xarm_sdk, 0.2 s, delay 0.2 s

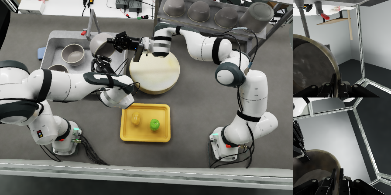R 432 221 423, -16 92 37, 32 -30 90, 11. L 375 309 365, 78 61 12, -63 77 12, 8. Camera -190 7 1220, 35 0 -94, 4 -100 1
right.set_servo_cartesian([432.1, 220.8, 423.2, 67.8, -14.3, -164.5])
right.set_gripper_position(101)
left.set_servo_cartesian([375.0, 308.7, 365.4, 46.0, 80.2, 84.7])
left.set_gripper_position(81)

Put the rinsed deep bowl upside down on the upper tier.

right.set_servo_cartesian([432.8, 219.1, 426.9, 67.1, -14.6, -164.6])
right.set_gripper_position(3)
left.set_servo_cartesian([373.8, 309.2, 363.2, 46.6, 80.5, 85.3])
left.set_gripper_position(438)
